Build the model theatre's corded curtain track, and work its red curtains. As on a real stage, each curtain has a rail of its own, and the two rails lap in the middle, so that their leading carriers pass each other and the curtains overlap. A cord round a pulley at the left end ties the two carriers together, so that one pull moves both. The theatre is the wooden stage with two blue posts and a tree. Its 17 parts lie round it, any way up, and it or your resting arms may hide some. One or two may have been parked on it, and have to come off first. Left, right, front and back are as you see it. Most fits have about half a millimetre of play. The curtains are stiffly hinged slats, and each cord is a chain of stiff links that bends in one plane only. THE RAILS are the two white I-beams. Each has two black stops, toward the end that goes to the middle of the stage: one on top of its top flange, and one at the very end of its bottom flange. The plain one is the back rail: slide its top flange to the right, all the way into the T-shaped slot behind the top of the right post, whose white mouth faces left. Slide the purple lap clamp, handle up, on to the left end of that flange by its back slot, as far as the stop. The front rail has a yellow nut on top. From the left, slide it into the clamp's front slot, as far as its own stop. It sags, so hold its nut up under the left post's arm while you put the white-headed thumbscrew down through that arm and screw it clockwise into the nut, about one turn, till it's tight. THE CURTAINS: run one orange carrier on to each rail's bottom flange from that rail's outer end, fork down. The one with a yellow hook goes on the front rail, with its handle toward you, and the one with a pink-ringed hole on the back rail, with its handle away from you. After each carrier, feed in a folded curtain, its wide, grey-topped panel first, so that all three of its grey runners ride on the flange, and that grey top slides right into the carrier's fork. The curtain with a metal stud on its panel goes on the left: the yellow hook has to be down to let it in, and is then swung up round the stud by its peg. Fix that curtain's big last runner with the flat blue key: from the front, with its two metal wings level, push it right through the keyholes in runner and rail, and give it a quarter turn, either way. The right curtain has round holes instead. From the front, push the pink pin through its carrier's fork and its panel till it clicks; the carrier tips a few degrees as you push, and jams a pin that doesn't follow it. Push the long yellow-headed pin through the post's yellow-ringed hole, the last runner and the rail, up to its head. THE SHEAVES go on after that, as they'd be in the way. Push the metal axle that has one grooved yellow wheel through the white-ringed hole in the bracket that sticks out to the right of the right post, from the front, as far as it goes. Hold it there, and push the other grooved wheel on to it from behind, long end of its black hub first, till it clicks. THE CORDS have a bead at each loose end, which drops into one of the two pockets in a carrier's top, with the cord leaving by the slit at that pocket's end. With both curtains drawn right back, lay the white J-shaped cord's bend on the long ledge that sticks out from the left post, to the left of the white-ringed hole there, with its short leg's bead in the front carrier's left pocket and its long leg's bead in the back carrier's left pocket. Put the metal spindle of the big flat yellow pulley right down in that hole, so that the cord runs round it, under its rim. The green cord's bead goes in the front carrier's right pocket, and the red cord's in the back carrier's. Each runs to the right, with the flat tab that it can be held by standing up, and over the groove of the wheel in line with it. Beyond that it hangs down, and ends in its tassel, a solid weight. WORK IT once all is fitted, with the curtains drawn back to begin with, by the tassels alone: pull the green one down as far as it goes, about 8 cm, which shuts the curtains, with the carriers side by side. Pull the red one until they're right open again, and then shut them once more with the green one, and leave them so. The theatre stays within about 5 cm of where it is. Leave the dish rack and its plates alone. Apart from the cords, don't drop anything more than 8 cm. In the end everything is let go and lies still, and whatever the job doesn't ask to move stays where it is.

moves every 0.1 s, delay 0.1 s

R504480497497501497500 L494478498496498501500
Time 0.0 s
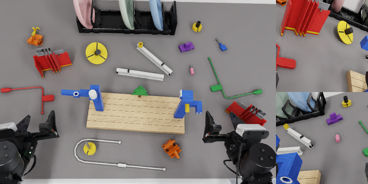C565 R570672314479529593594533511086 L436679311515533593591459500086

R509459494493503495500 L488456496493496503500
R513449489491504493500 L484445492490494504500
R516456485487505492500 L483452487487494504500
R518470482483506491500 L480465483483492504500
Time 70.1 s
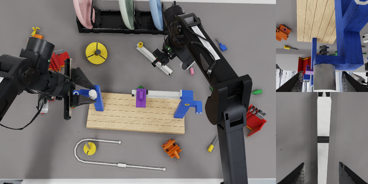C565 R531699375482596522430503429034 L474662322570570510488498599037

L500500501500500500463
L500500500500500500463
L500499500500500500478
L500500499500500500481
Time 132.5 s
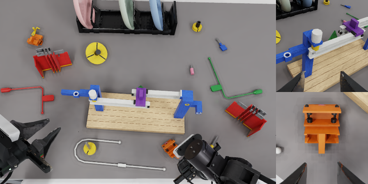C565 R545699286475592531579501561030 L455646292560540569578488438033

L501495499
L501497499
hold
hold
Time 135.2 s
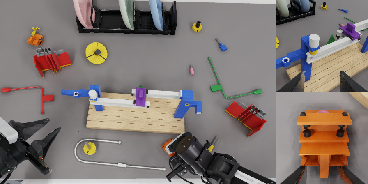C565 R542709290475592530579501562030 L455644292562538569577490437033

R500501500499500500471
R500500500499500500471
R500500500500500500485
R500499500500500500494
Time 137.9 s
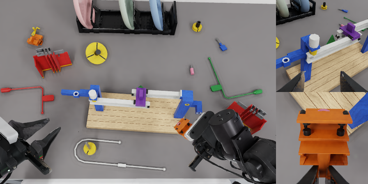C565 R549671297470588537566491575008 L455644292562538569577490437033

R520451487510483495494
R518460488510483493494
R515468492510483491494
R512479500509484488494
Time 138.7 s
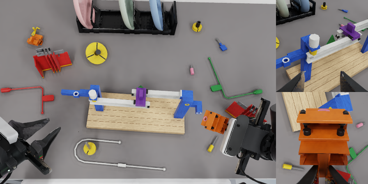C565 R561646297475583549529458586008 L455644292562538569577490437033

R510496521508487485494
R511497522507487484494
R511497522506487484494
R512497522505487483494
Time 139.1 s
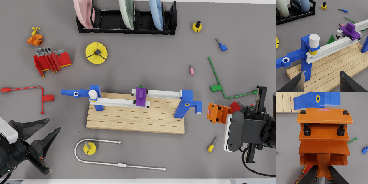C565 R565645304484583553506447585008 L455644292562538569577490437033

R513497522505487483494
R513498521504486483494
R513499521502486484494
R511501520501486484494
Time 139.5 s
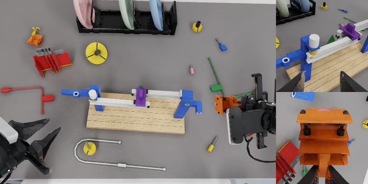C565 R570644311495583556481445581008 L455644292562538569577490437033

R510502520500485484494
R507504520499484485494
R504506521499484486494
R500508520497483487494
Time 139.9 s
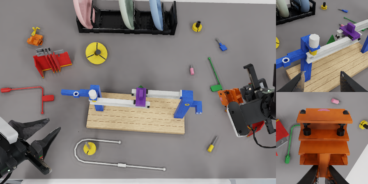C565 R574646318502584555456452576008 L455644292562538569577490437033

R498509520496483488494
R494512519495482489494
R491513518495482490494
R488515516494481491494
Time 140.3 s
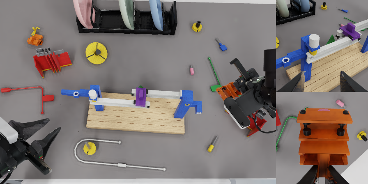C565 R574650326504586550435464567008 L455644292562538569577490437033

R487516516493481491494
R486517515493481491494
R486519514493482492494
R485520513493481492494
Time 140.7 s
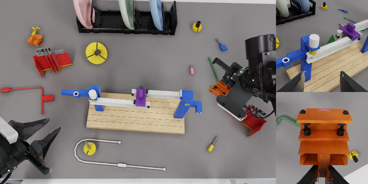C565 R569657332504590544417478552008 L455644292562538569577490437033

R485520512493481492494
R485520511493482493494
R485520510493482493494
R486519508493484494494
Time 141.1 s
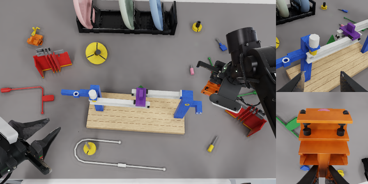C565 R564664336503593537406490533008 L455644292562538569577490437033

R487517506494485495494
R489515503495487496494
R490515501495489496494
R491513500495490496494
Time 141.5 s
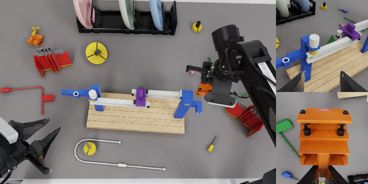C565 R560669338503595532401498516008 L455644292562538569577490437033

R492512500495492497494
R496508499497495498494
R497506494497497499494
R497505492498498499494
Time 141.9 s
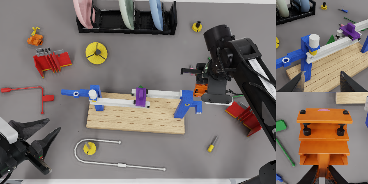C565 R557672339504595530400501509008 L455644292562538569577490437033

R496505489497498500494
R497505489497499500494
R497506489497499500494
R498506492497499499494
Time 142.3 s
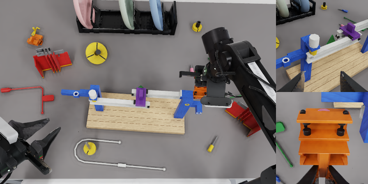C565 R556672337503595530400501507008 L455644292562538569577490437033

R499505495
R500505496
R500505496
R500505496
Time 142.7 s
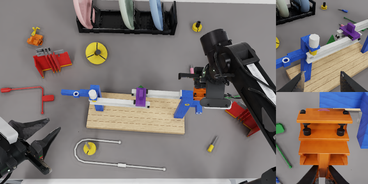C565 R556672336504595530400502506008 L455644292562538569577490437033

R500504496
R500503497
R500502498
hold
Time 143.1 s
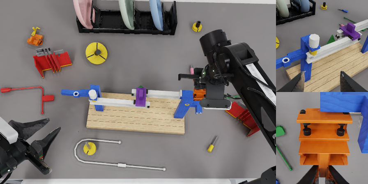C565 R556673336504596529400502506008 L455644292562538569577490437033

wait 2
L505498514497498503508
L509495527494496505508
L508494538493492507505
L512495537495491507508
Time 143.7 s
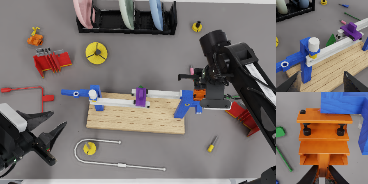C565 R556673335504596528400503506008 L459643298559544567578490438041

L518497534497492507508
L519498532498492507500
L523499529499493507507
L527500525500493506507
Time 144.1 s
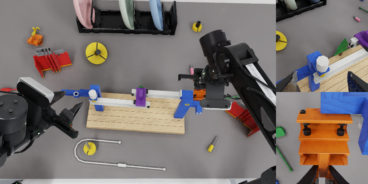C565 R556673335504596528400503506008 L467642310550553568582496443050

L528500523501494506500
L530501519502494506506
L532502515503494506506
L533503513503494506500
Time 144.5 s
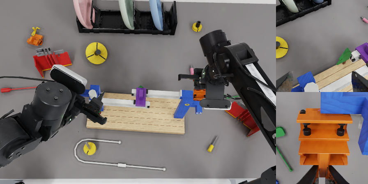C565 R556673335504596528400503506008 L480643317542557571585504447058

L533503510504494505506
L534503507505495504505
L535504504505495504500
L534505501506495504506
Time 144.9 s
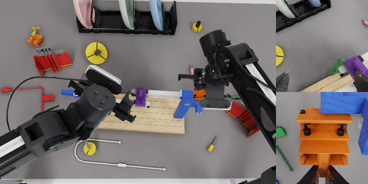C565 R556673335504596528400503506008 L494645319535557575586513450064

L534506497506496504506
L533506496506496504500
L533505493507496503505
L532507490507496503505
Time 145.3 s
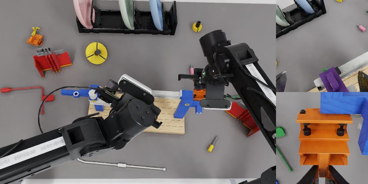C565 R556673335504596528400503506008 L508648317530553579586521453071

L532507488507496503500
L530507486508496502505
L529508483508497502500
L528508482508497501500
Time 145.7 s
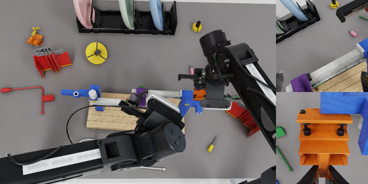C565 R556673335504596528400503506008 L521651311527547584585529457077

L527508480508497501500
L525509478509497501500
L522508479508498501500
L514506487506498500500
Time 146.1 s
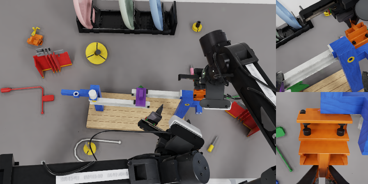C565 R556673335504596528400503506008 L533655302526539588585534460078

L510504489505497500508
L509504489505497500508
L509507487504498501500
L507507490504498501500
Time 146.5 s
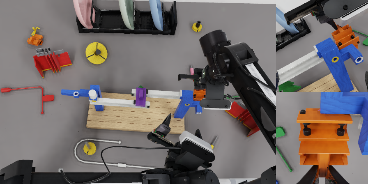C565 R556673335504596528400503506008 L538656297526534590585536462085

L505505493504498500500
L504504494503499500500
L503504495503499501500
L503505495503498502500
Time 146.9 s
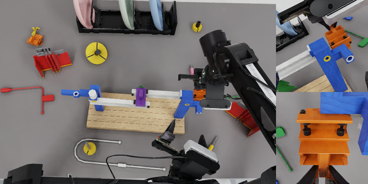C565 R556673335504596528400503506008 L540657294526532591586536463085

L503505494503498501500
L503505495503499501500
L501504497
L500504500
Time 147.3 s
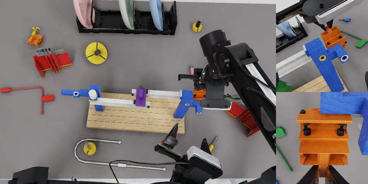C565 R556673335504596528400503506008 L542657291527530592586536464085

L499505500501498502500
L498505500501498502500
L498504500501499502500
L498503501
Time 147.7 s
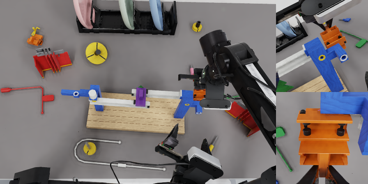C565 R556673335504596528400503506008 L542658291526530592586537464085

L499503500
hold
hold
hold
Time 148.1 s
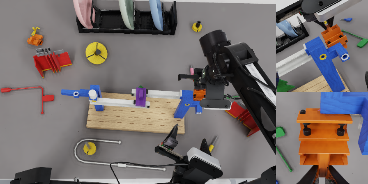C565 R556673335504596528400503506008 L542658291525529592586537465085

hold
R498500500
R497500500
R496500500501500501494
R496500500
R495499500
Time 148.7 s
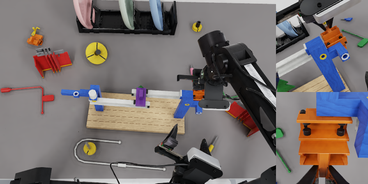C565 R555674335504596528400502506008 L541658291525529592586538465085

R494499500
R495499500
R495499501
R494499501
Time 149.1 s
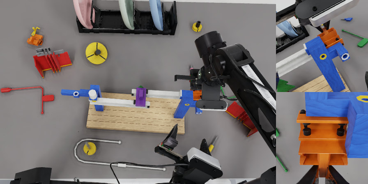C565 R553674335503596529400502506008 L541658291525529592586538465085

R493499501
R489498501
R486498501
R484499501
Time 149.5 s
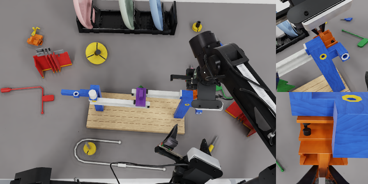C565 R549674335503596529400502505008 L541658291525529592586538465085

R487499501
R491499500
R494499500
R494499500
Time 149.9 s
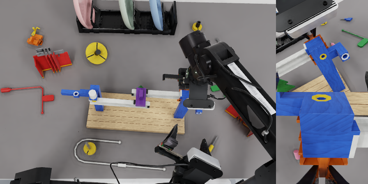C565 R545674336503596529400501505008 L541658291525529592586538465085

R492499501
R493499501
R493499501
R494499501
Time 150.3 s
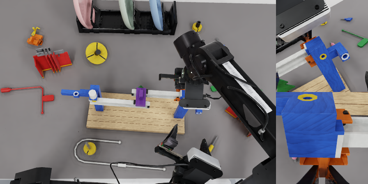C565 R542674336503596529400502505008 L541658291525529592586538465085

R496499500
R499499500
hold
hold
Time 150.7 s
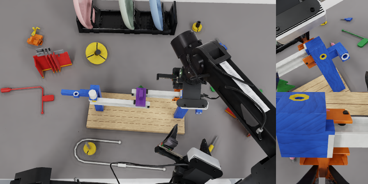C565 R541674336503596529400502506008 L541658291525529592586538465085

hold
R500499500500501501514
R500499500500500501508
R499499500500500500505
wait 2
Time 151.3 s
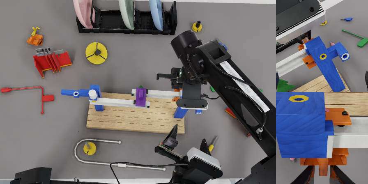C565 R541673336503596529400501506016 L541658291525529592586538465085

hold
hold
R500495499 L498486497498501496500
R500490498 L496472493495503491500
R500488496 L497465491493505488500
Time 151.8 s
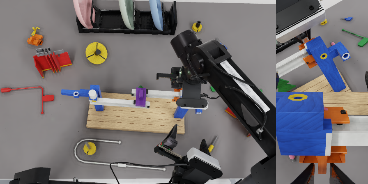C565 R540672336503596529400501506016 L541656291526530592586536464085

R502488495500501500500 L496463490492505487500
R504487495501503501500 L493466489491506488500
R505487495501504501500 L492469490492506489500
R507488496501507501500 L491467494489507489500
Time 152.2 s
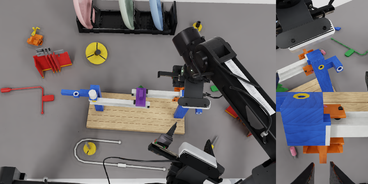C565 R541668334503596529400500508016 L538642287536533587588519456085

R509489496501509502500 L490466496486509490500
R506492497501507501500 L493476498490506494500
R508495498502508502500 L499488508489507499500
R510498499503511502500 L503498517486511505500
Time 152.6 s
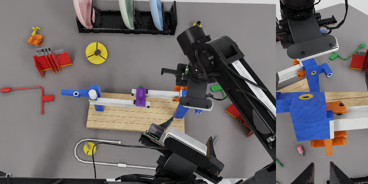C565 R543664333503595530401498516016 L535631287547540579585504448085

R515499499503516504500 L504501525484512507500
R517500499504520505500 L505505525484513509500
R518500498504521505500 L503510523484515509500
R517499498505521505500 L499509522484516507500
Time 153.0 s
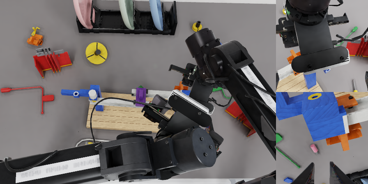C565 R548664332506594532407493536016 L536631298551558564579498438085

R517500499505522506500 L495503520484516504500
R518500499505522506500 L493501518483516503500
R517500498506522506500 L496500508489511502500
R517500497506521506500 L499501498495506501500
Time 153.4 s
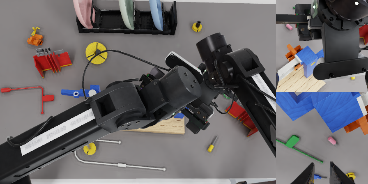C565 R555664332509593535421486559016 L533631308556571542569488428085

R517500497506521507500 L502500494499504499500
R517501497506521507500 L502498497
R516501497506521507500 L502496499
R516501497506521507500 L502494499
